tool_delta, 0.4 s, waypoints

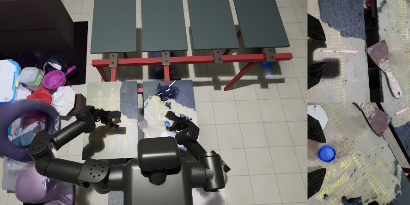R 118 1288 255, -36 91 20, 51 1 86, 53. L -242 1259 260, 38 93 -1, -4 1 -100, 45. Camera 1337, 1 95 31, 100 -1 0

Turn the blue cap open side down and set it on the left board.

R499498506499500500507 L500501500500500500501
